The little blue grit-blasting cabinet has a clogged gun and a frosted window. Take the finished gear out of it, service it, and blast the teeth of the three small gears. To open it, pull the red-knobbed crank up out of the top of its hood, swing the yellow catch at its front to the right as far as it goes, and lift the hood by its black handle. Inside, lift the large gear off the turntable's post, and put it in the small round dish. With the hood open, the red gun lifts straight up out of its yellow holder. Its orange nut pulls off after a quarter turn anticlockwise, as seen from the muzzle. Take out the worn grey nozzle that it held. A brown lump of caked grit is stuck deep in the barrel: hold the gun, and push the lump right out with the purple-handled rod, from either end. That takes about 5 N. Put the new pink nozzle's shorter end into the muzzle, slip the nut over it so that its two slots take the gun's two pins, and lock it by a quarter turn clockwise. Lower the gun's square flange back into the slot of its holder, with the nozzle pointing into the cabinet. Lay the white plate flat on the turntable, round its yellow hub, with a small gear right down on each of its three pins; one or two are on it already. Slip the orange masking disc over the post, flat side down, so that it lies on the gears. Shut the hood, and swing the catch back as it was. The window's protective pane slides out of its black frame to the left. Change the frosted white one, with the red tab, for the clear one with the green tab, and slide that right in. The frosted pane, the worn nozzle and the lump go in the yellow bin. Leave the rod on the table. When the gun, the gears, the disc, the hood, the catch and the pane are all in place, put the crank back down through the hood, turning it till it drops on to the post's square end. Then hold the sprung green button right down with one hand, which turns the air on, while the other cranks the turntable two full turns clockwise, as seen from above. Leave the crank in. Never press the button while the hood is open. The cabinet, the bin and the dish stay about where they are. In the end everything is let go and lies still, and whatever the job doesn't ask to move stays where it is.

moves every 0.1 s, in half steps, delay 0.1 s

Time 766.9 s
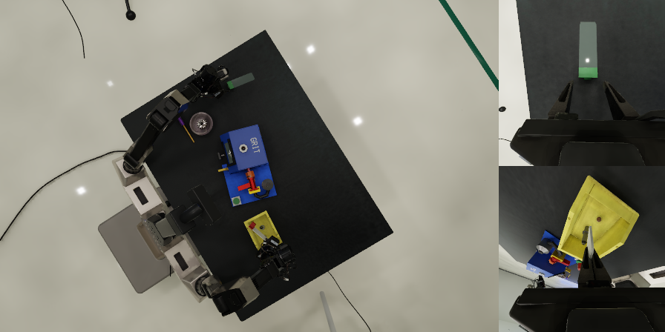C586 R517838190499595532442526423003 L471853370559576528543500410059

hold
R503520499
R504540498
R503552495496500502498
R503554492
R503534495
R500530496
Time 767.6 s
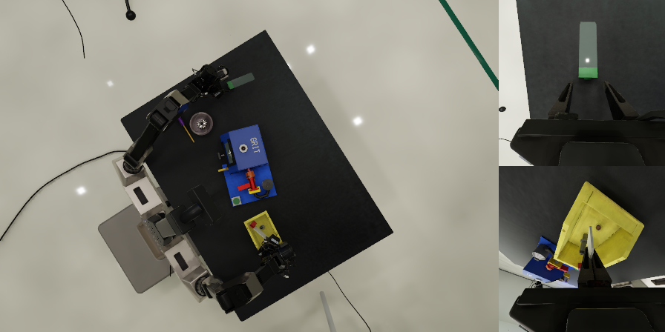C586 R518847190499595532442525423003 L471853370559576528543500410059

R504530498
R502530497
R500522496
R502516497
R504516498500498500498
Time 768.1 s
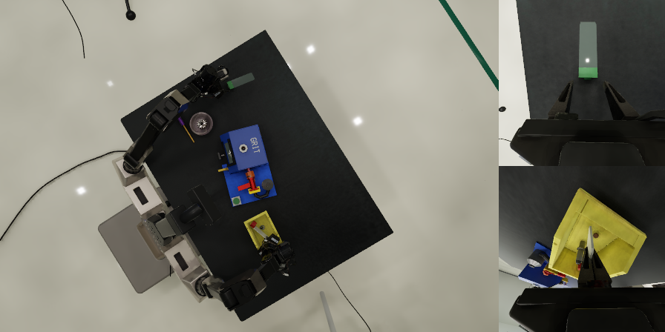C586 R518852189499595532442525423003 L471853370559576528543500410059

R502518497
R500518496
R501516498
R501516498
R501512498
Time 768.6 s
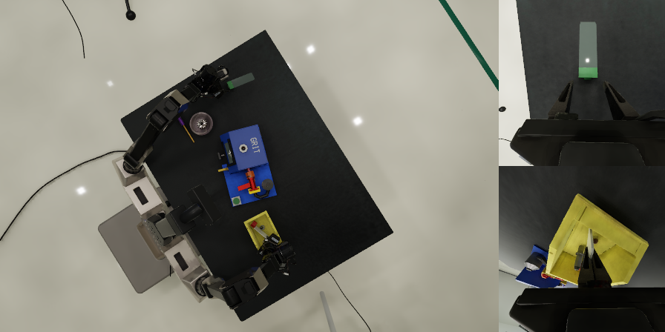C586 R519856189499595532442525422003 L471853370559576528543500410059

R499506497
hold
hold
hold
R500500500498500499514
R500500500498500499511
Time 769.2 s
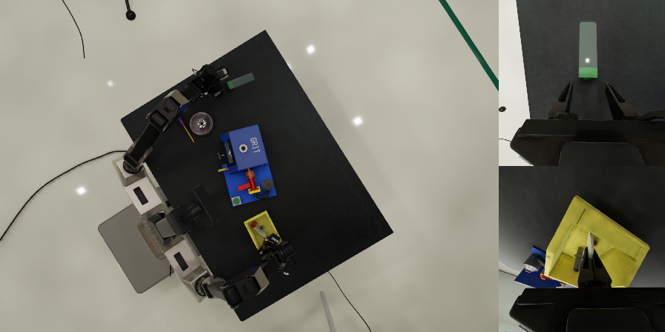C586 R519857189499595532442525422004 L471853370559576528543500410059

R500500500500500500508
hold
hold
hold
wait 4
R500480496 L516522508
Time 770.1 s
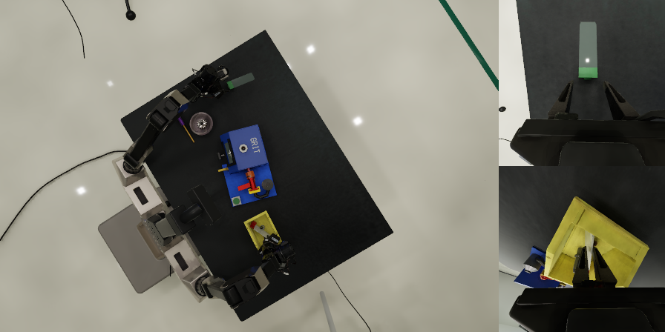C586 R519857189499595531442525422013 L471853370559576528543500410059

R500460488 L535546515
R504448486 L543562518
R507460493 L526554512
R507460497 L508530505
R504458498 L501510503
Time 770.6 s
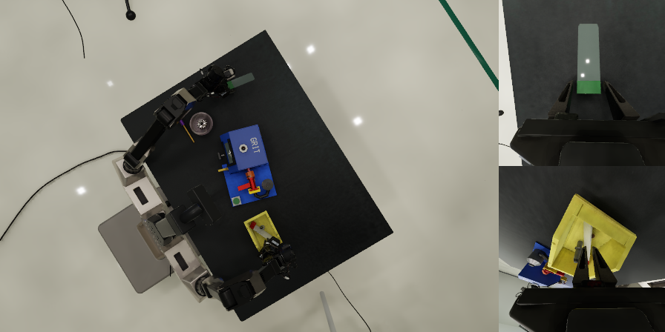C586 R519850187498595531442524422013 L477861373559576528543500409059

R506458499
R504462500
R503470499
R503476499
R503480499
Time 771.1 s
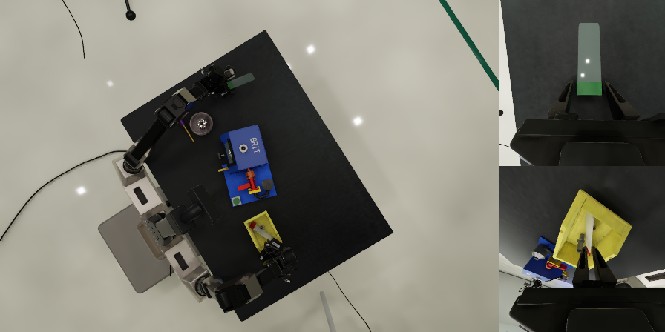C586 R519842186498595531442524422013 L477862373559576528543500410059

R503480499
R503480499
R503480499
R503484499
R503490499
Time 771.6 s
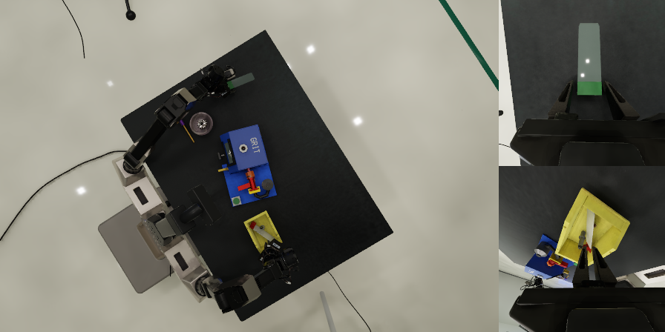C586 R519839186498595531442524422013 L477862373559576528543500410059

R503496499
hold
hold
L500500500501500498460
L500500500501500498460
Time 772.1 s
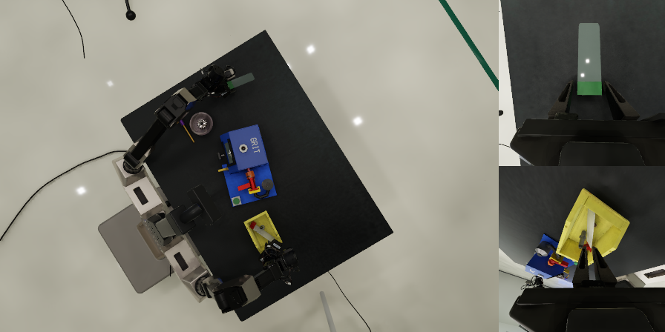C586 R519838186498595531442524422013 L478862374559576528543500410053

L500500500500500500460
L497502498499500502461
L498502499500500500461
L498500499500500500461
hold
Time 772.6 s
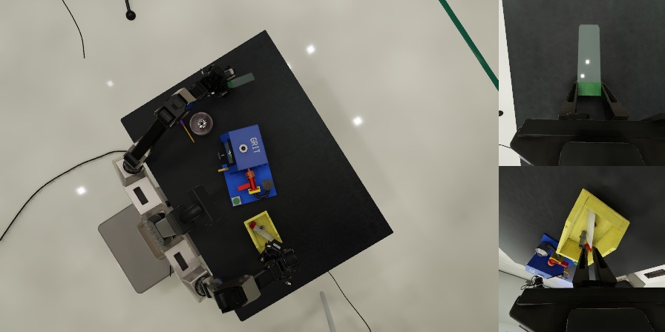C586 R519838186498595531442524422013 L478861374559575528543500410039

hold
hold
hold
R484492525511490498516 L501486498
R468486551522480495516 L500472500
R468486546519482496509 L502472501
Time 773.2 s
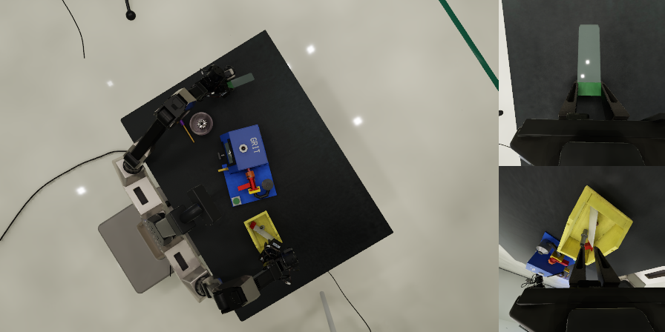C586 R518837189498594535445528422023 L477861373559576528543500410039

R467488545519482496500 L502456482501510491490
R463486555524480496500 L497442463501520484490
R465488549520482498500 L493446462501518484490
R465488549521482497500 L491452459502520482490
R461486558525478497500 L489460446500526481490
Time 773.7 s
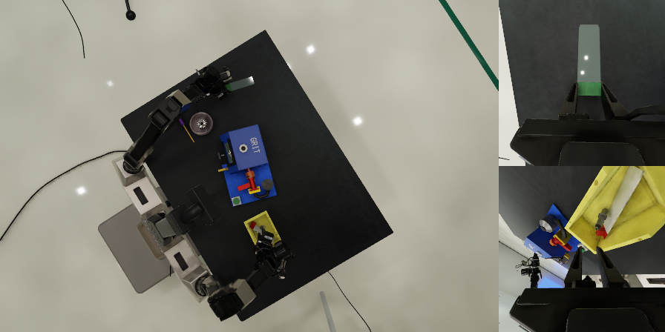C586 R511834201495586550459544420028 L476852366567571520533495406039

R466488547520482498500 L488472455500520486490
R466488547520482498500 L490468456501520484490
R462486556524480496500 L489466446501526479490
R467490545520484498500 L488472455501520484490
R464490546520482498500 L488470455501520484490
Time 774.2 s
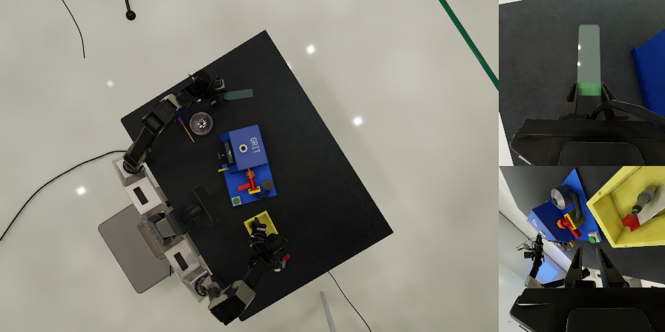C586 R503830213489575565474561425028 L474846353579561504512490401039

R460486555523478498500 L488466445500526481490
R466488547520482498500 L490472456500520486490
R466494547520482498500 L488472455500520486490
R459492554523478498500 L489468443500528481490
R464494546517482499500 L489476453501522487490
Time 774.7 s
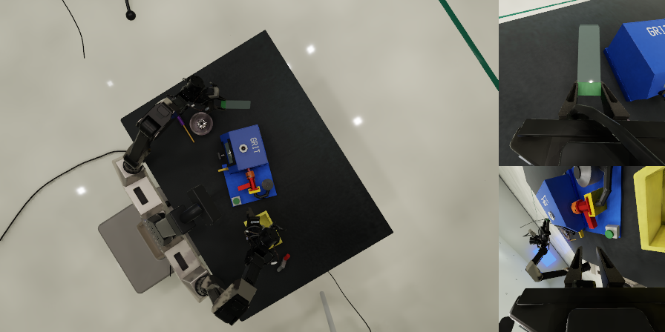C586 R496826225481563576486575435028 L471840341585550486491488401040

R464494546517482499500 L488476452501522487490
R459490554523478498500 L486472439501528487490
R464494546518482497500 L488478448500524488490
R464498546517482499500 L489478446502524489490
R460492553521478497500 L488478433502530489490
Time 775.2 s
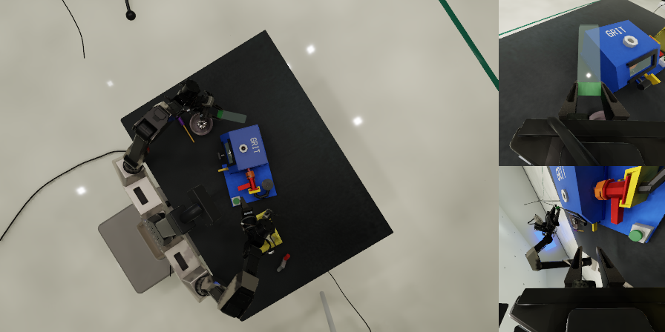C586 R489822236471550582498585448028 L468836328585542469470491405040

R463494548517482499500 L491480440500526493490
R465494549517482499500 L491480440502526494490
R460488555523478498500 L487480430503530495490
R465490549520482498500 L491478440502526497490
R464494550518482497500 L492476441502528497490
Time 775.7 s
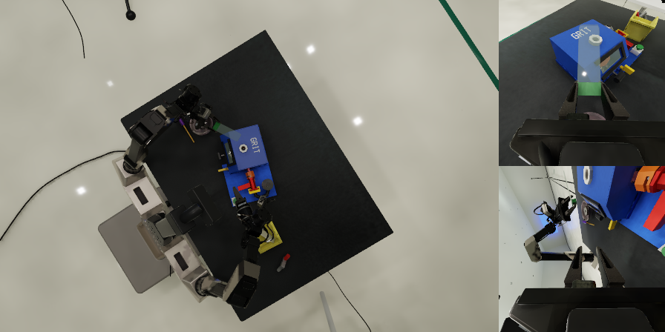C586 R481819248458536584508593464028 L464834313577539450448494415040

R460490555522480495500 L491478433505532496490
R464492550520482498500 L492482441501526498490
R477502526509490501500 L492482441501526498490
R489506510 L491484440504528498490
R493502503 L491486443501526498490
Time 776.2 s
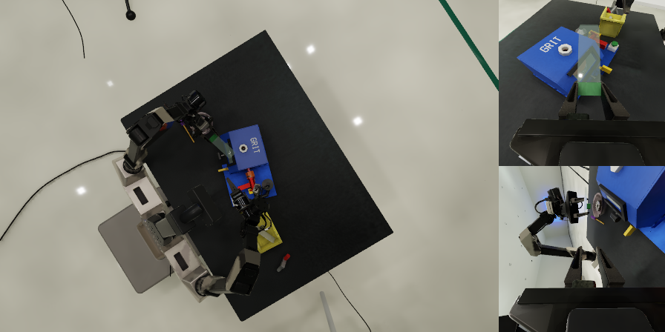C586 R475818257449526582513596477028 L460830298564540435429498429040

R496498502 L498488466501516498490
R494498501 L500492474501512498490
R494498501 L498492473502514497490
R496498502 L497492472501514498490
L499492476501510498490
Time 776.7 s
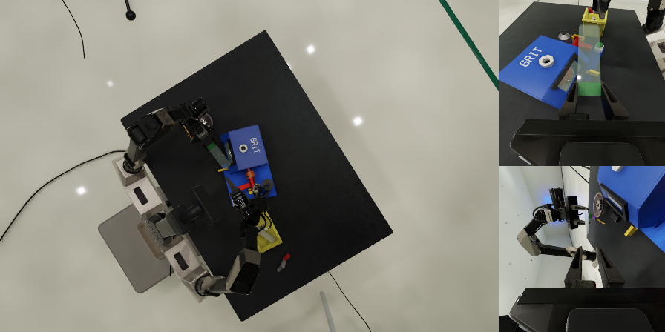C586 R474817257449526582513597478028 L458829289555541427420499440040

L500494481501508498490
L499494483501508498490
L498494485501508498490
L501494484502508497490
L501494484502508497490
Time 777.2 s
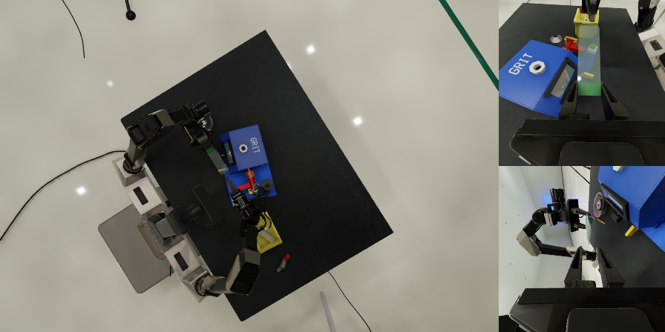C586 R474817257449525582513597478028 L457828285550541424416499445040

L502494489501506498490
L502494497
L504496500
L504496500
L504496500
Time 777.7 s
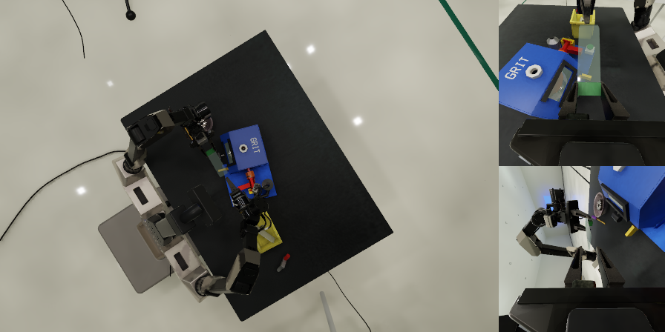C586 R474817257449525582513597478028 L457828283547542422415499448040

L503496499
hold
hold
R489508514
R481512526
R477516528
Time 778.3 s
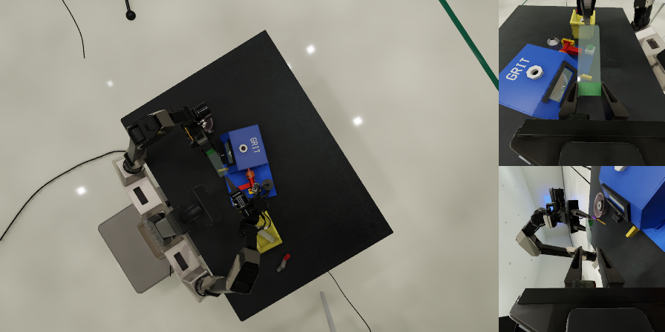C586 R473817259449525582514597479028 L457827283547542422415500448040

R481516523
R486512519
R489508517
R490508515
R491508514
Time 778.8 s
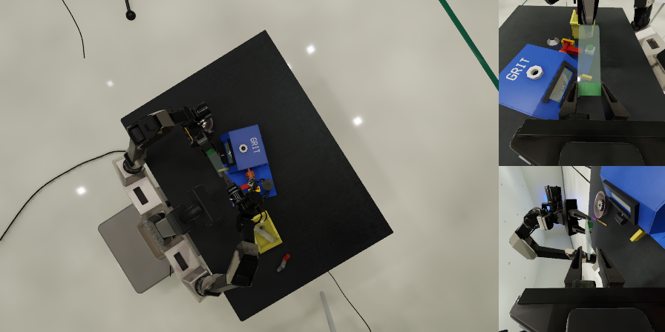C586 R469820264449525582514597479028 L457827283547542422415500448040

R491508514499502502500
R491508514
R493504507
R498504503
hold
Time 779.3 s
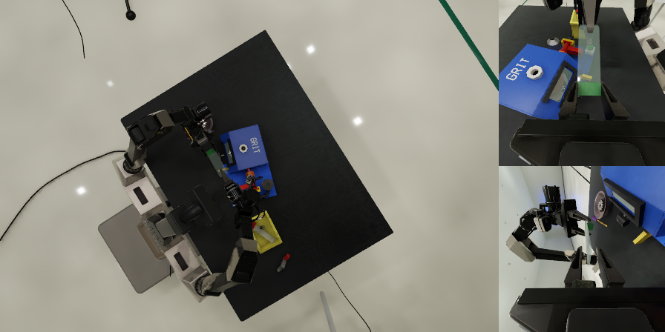C586 R468821266449525582513597478028 L457827283547542422415500448040

hold
hold
R502500501499500502472
R502500501499500502472
R502500501500500500485
R500500500
